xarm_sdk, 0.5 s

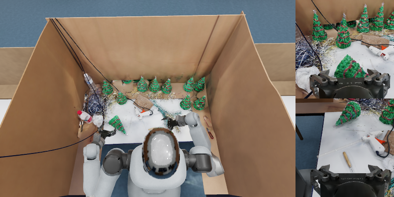R 309 -54 83, 5 74 -68, 100 -6 0, 102. L 303 355 136, 79 -19 -59, -24 -97 -1, 102. Camera -93 37 1354, 46 1 -89, -1 -100 -2
right.set_servo_cartesian([309.2, -53.6, 83.1, 179.9, -47.5, 86.5])
right.set_gripper_position(850)
left.set_servo_cartesian([302.6, 355.1, 135.8, -178.7, -53.8, -14.9])
left.set_gripper_position(850)

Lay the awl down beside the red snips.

right.set_servo_cartesian([308.9, -19.7, 45.2, 180.7, -47.2, 86.0])
right.set_gripper_position(367)
